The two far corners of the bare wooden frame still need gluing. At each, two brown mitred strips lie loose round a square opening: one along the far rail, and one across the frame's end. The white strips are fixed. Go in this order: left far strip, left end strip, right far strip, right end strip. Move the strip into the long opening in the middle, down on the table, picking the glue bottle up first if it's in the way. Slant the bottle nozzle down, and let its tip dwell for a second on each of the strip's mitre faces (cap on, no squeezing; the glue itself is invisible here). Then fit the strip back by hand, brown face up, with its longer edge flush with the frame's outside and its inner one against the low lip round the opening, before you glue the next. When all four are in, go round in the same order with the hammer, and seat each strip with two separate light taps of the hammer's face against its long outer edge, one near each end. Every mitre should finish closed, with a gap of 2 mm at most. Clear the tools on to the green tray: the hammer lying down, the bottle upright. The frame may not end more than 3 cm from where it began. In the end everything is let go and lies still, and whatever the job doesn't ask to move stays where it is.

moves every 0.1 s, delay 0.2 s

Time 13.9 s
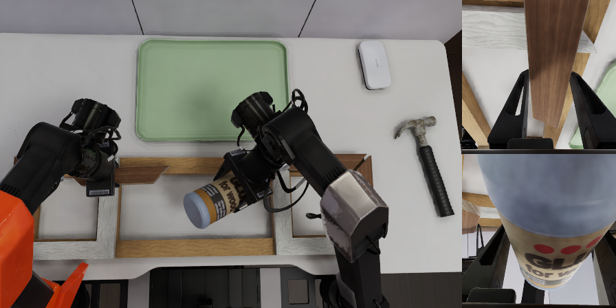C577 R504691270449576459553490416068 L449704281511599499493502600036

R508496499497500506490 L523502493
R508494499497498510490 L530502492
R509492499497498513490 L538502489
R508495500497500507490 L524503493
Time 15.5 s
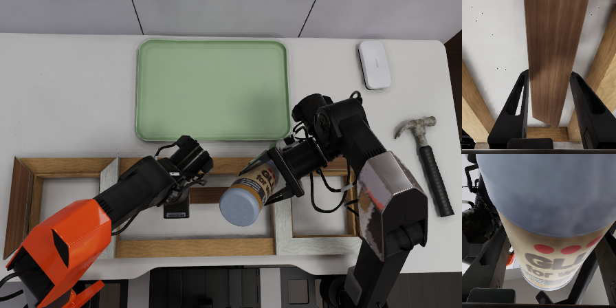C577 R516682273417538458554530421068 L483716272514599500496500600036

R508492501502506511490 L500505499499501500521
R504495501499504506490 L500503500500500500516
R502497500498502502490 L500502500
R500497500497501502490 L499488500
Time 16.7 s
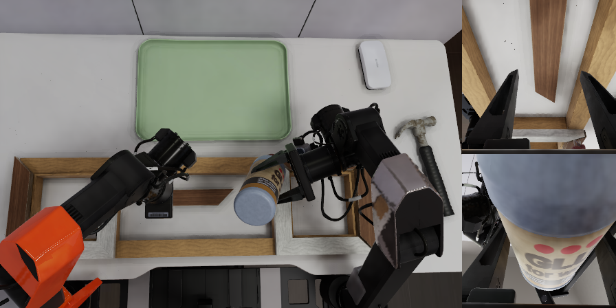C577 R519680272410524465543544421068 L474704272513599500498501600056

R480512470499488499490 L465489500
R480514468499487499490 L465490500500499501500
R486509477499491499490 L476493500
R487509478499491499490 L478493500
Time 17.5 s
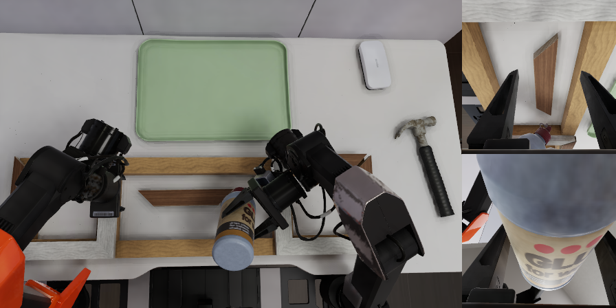C577 R507687252422523442562544435068 L451698272512599499498501600056

R494510491500496499490 L487497500
R496511495 L489497499
R497511497 L491498499
R498510496 L492498499
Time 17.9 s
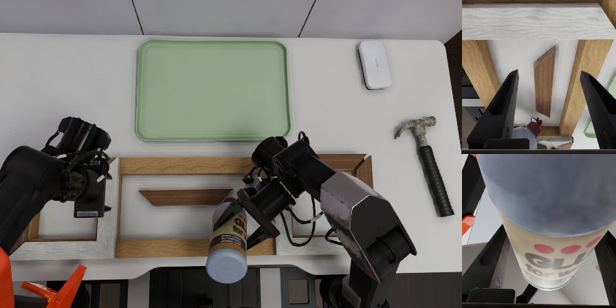C577 R504690248426524437566544439068 L445696272512599500498501600056

R498509496499498499490 L492498500
R497509497 L492498500
R497509498 L493499500
R498506498 L495499500
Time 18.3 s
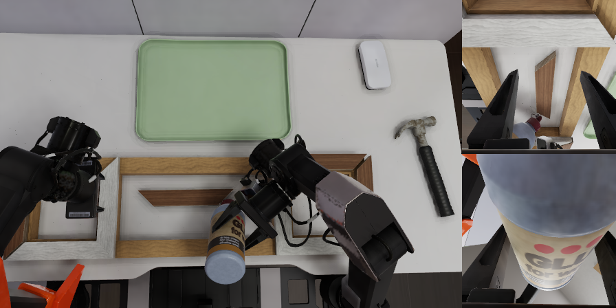C577 R503693247427524436567544440068 L442696271512599499497501600056

R499503498 L498500500
R500501498
R500501498
R500501499
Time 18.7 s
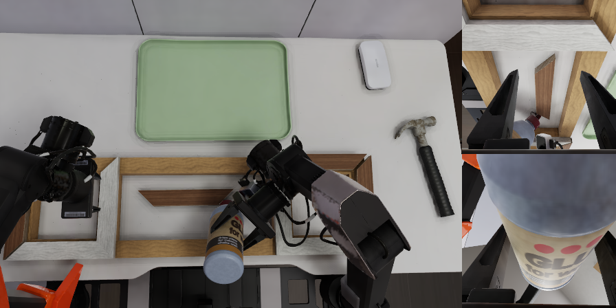C577 R502694247427524435567543440068 L440695271512599499497501600056

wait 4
R497501505
R494502510502500499490
R494502508
R497501504
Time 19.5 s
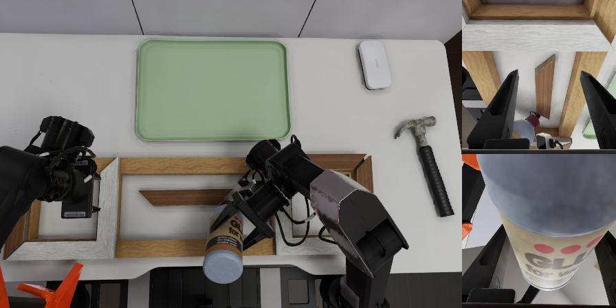C577 R502695248428524435568542440068 L440695271512599499497501600056

hold
hold
hold
hold
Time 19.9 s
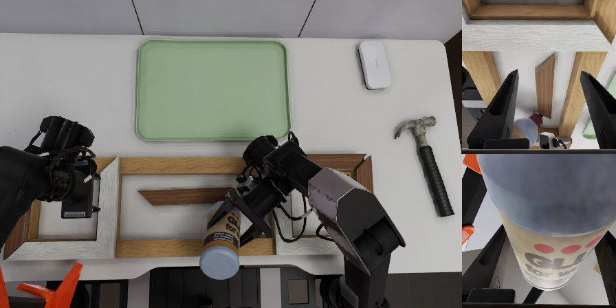C577 R501695249428525435568543441068 L440695271512599499497501600056

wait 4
R499500501
hold
hold
hold
R499488496
R499476492
R485479492502498501490
R471488495502497502490
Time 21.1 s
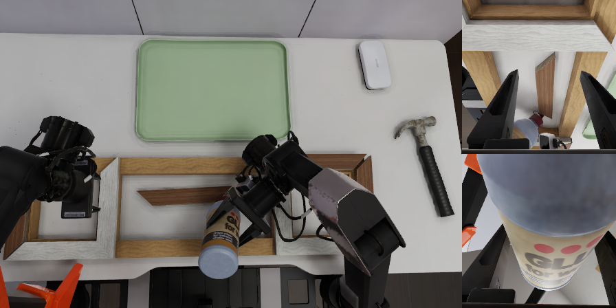C577 R500693249428526435568541440068 L440695271512599499497501600056

R462496498503496503490
R475498499502497502490
R475499499502497502490
R469500500
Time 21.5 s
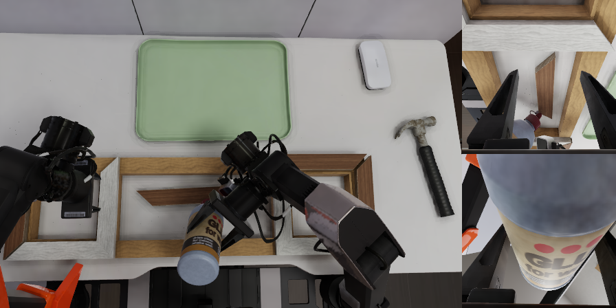C577 R490689247430526434570542442068 L440695271512599499497501600056

R461500500502497503490
R475500499502497503490
R474501500502497503490
R468500501
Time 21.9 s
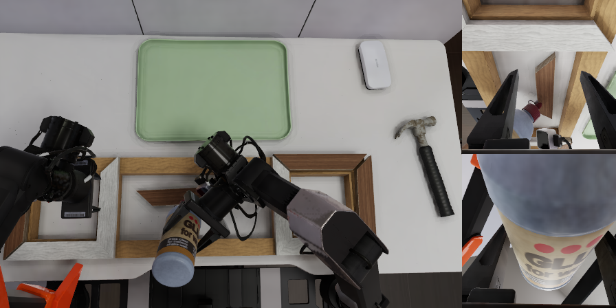C577 R479689246431526432571543444068 L440695271512599499497501600056

R460500501501497503490
R473501499501497503490
R474502500500497503490
R472501501499498502490
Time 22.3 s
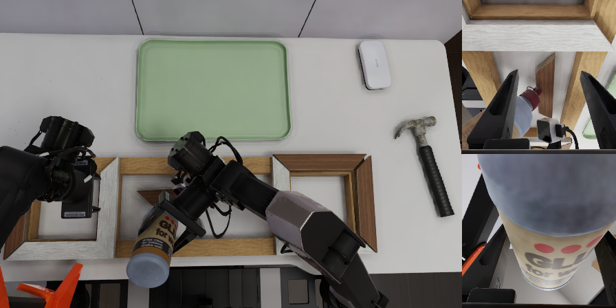C577 R467689246433525430572543446068 L440695271512599499497501600056

R470500501501498504490
R476500499501497504490
R487506501500498503490
R496510503
